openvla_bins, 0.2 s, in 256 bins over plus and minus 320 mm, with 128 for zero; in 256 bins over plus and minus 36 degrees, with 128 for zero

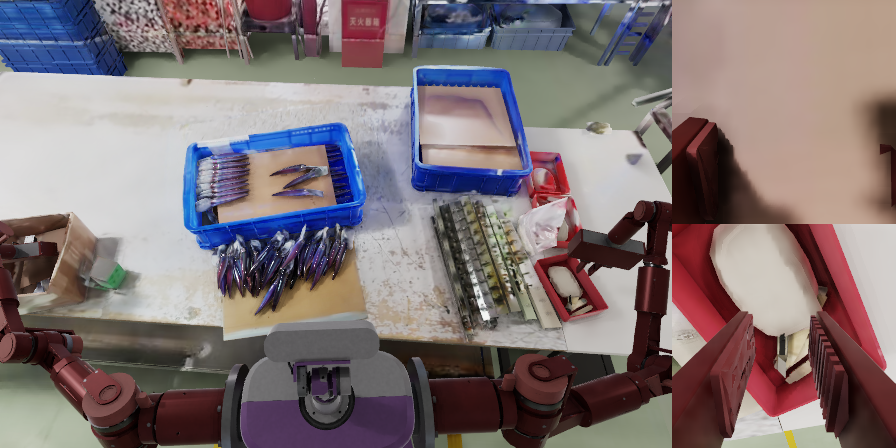R 746 137 1222, 3 57 82, 96 23 -19, 24. L -978 100 1379, -6 10 99, 99 -14 7, 36. Camera 1221, -2 -57 -82

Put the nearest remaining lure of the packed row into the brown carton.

128 128 128 128 128 128 66 128 128 128 127 128 128 99
